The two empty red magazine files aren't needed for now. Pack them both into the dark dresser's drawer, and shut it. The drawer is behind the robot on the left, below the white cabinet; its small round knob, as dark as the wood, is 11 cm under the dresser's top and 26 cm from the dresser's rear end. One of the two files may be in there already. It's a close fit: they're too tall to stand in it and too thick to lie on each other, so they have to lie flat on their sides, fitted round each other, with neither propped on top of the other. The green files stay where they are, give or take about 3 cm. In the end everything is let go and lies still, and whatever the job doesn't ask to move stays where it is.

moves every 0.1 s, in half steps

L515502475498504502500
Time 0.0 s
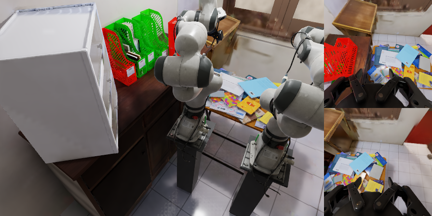C545 R687669493521589541587502451090e606617366 L567665559522588542587502450090e514618417

L530504447496508504500
L552508402494514508500
L570508365492518508500
L573510333488520509493
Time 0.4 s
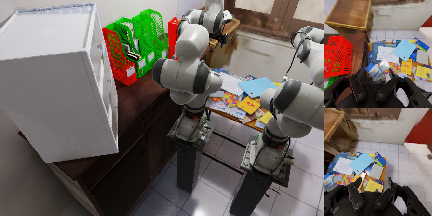C545 R687669493521589541587502451090e606617366 L574667547519591536582505444089e510623415

L568512317486524509493
L553516308481528511492
L541520304477532513500
L527524303471538513495
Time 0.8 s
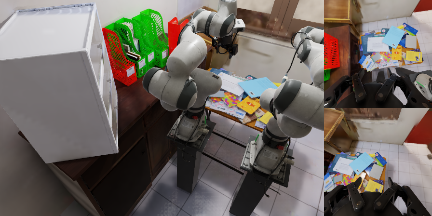C545 R687669493521589541587502451090e606617366 L582670520516596524572505431080e499634413

L517524303467544513500
L505520302461554512495
L495518302460562510500
L486514311458572508495
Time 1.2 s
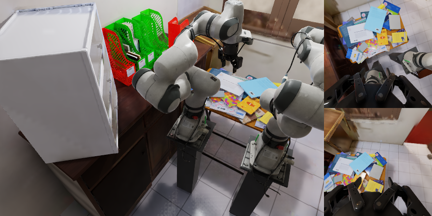C545 R687669493521589541587502451090e606617366 L582675492512599501552495415074e486640420

L478510319458578506500
L471506337458582504494
L467502348460586504500
L462500364464588506494
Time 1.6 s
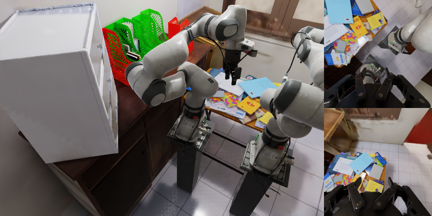C545 R687669493521589541587502451090e606617366 L579676468504598479515479403068e475640432

L458502374468590509500
L451502386473590515500
L447504394477590521500
L438506401483590527495
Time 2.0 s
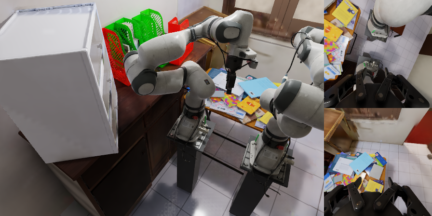C545 R687669493521589541587502451090e606617366 L572678453487594470475467409065e469635447

L434506407489592530495
L422508410496590536493
L412512414502590538500
L394526413510586542495
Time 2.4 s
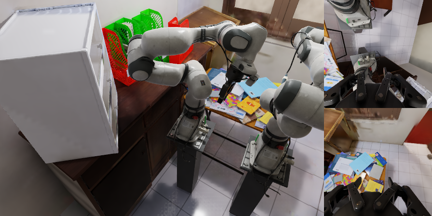C545 R687669493521589541587502451090e606617366 L560682440462591480444461427057e470626460

L378538412516584545500e545424558
L362550416520572543495e538442546
L351558419522560541500
L343562427524544537500
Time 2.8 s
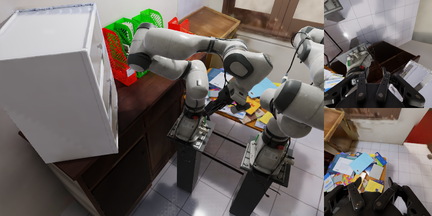C545 R687669493521589541587502451090e606617366 L541692428443582506430455445052e474619468

L339564433525530533500
L335562437527514529500
L330560442527504525500
L326558448527496525500
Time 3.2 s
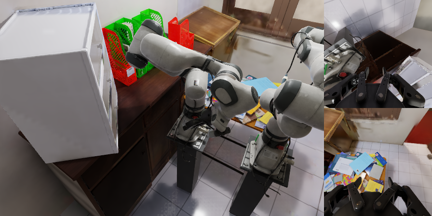C545 R687669493521589541587502451090e606617366 L517703418434572521431452445052e475618471

L324556452525492523500
L322556456525490523500
L324556458525488523500
L328560460525490521500
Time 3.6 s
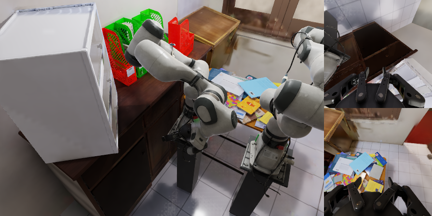C545 R687669493521589541587502451090e606617366 L491712412425561526439452437052e474618473

L332562458525492519500
L346558459523494517500
L358552462521494517500
L388540463517494515500
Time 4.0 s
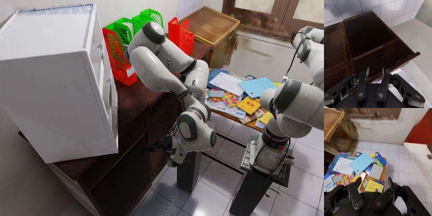C545 R687669493521589541587502451090e606617366 L469723409420552531443455431052e475618470

L409530466515494513500
L443516471510494508500
L467504477506496504500
L481498481
